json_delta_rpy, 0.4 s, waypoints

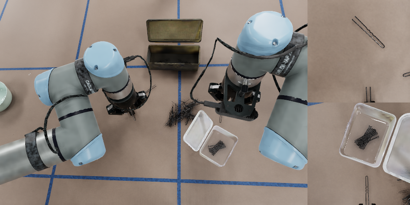R 414 -149 83, 0 0 -100, 23 97 0, 16. L 418 153 14, 0 0 -100, 41 -91 0, 7. Camera 160 -4 706, 38 11 -92, 3 -99 -10

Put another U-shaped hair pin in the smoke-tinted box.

{"right": {"position": {"x": 39.4, "y": -1.4, "z": -20.5}, "rotation": {"roll": 0.0, "pitch": 0.0, "yaw": 3.5}, "grip": 0.17}, "left": {"position": {"x": 0.1, "y": 0.7, "z": -1.0}, "grip": 0.09}}
